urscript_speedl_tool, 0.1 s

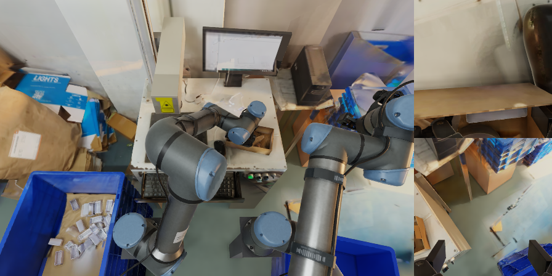R 512 632 404, 28 88 39, 81 1 -59, 87. L 170 1020 580, -15 99 4, -96 -16 22, 79. Camera 1048, 1 86 51, 100 -2 0

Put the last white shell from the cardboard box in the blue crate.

speedl(in_tool([0.000, 0.000, 0.000, 0.00, 0.00, 0.00]), a=5) # right
rq_move(0) # right
speedl(in_tool([0.000, 0.000, 0.003, 0.00, 0.00, 0.00]), a=5) # left
rq_move(26) # left
